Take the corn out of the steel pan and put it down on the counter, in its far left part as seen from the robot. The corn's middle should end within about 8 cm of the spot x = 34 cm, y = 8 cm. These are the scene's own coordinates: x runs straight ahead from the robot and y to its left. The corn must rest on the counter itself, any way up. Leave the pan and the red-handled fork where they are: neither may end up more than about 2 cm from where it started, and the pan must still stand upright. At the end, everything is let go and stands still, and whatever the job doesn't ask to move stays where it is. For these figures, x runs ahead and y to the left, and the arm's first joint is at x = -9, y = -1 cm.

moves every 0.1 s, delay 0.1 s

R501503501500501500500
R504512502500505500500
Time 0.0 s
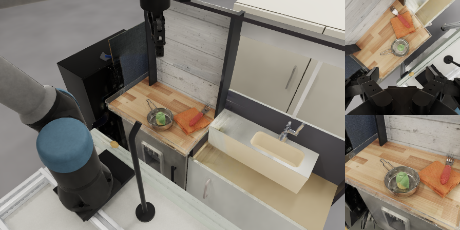C546 R491593401500600499516499401085

R508526505500511500500
R511543507500518500500
R513560509500525500500
R513575509500531500500
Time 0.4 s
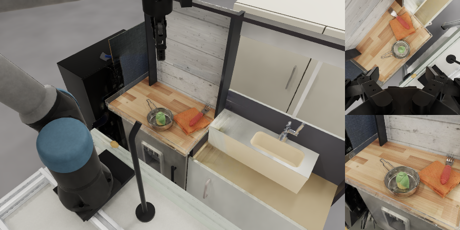C546 R493597402500600500508500400085

R510586509500535501500
R506594506500539501500
R500598503500541501500
R493597500500542501500
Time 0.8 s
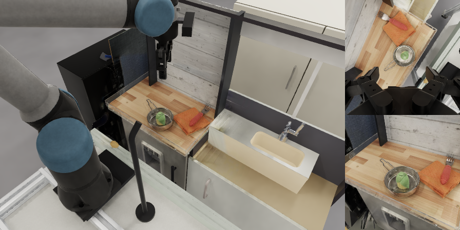C546 R497616404501600500480500402085

R487592497500540501500
R483584494500538501500
R480573492500534501500
R481560492500528501500
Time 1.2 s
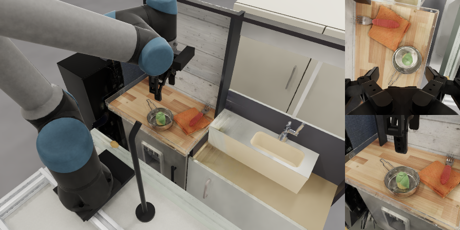C546 R495638404500600500449500414085

R483544493500521501500
R488529495500513500500
R491518497500507500500
R494510498500504500500
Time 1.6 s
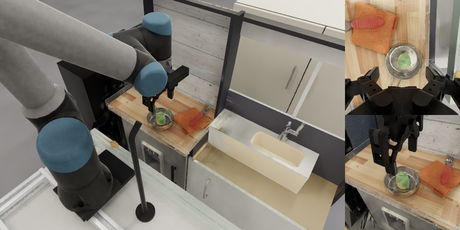C546 R492649403500600500433501426085

R495506498
R496504498
R497503498
R497503499
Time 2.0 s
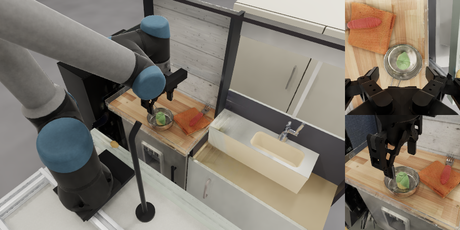C546 R491650402501600500431501427085

R498502499
hold
hold
hold
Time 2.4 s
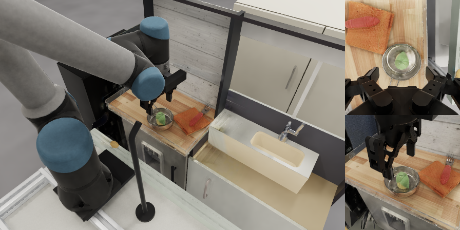C546 R490651402500600500431500428085

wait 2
R501504501500500500461
R501509501500500500461
R501514502500500500461
R501517502
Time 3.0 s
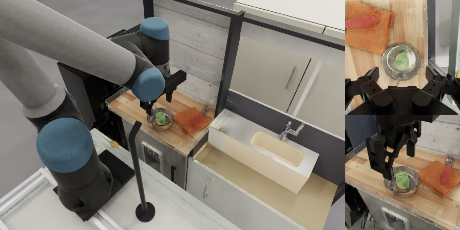C546 R490652402500600500431500428078

R501520501500500500476
R501521501500500500491
R500523500
R500523500
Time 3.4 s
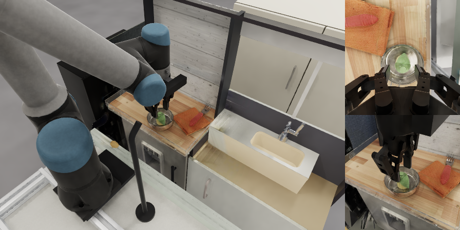C546 R491656402500600500431500428046

R500524500
R500524500
R500519500
R500514500
